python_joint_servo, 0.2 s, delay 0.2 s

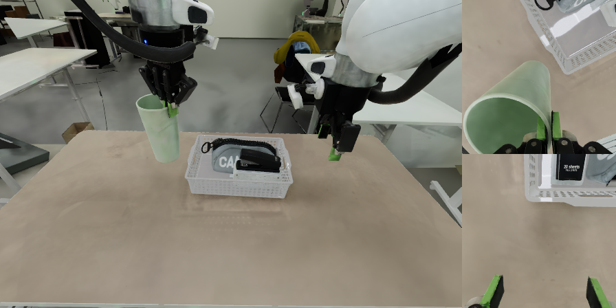R joints 36 -13 -13 -131 -4 118 -59, 442 -229 172, 0 0 -100, 100 -5 0, 82. L joints -20 -7 -12 -111 3 105 0, 454 137 261, 5 6 -100, -51 -85 -8, 5. Camera 26 8 485, 78 -1 -63, 0 -100 2
right.servo_j([0.620, -0.235, -0.223, -2.287, -0.078, 2.059, -1.034])
right.gripper.move(0.082)
left.servo_j([-0.344, -0.121, -0.209, -1.933, 0.056, 1.831, 0.007])
left.gripper.move(0.005)

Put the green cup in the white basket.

right.servo_j([0.621, -0.235, -0.224, -2.287, -0.078, 2.059, -1.033])
left.servo_j([-0.387, 0.010, -0.260, -1.779, 0.085, 1.791, -0.094])
left.gripper.move(0.000)
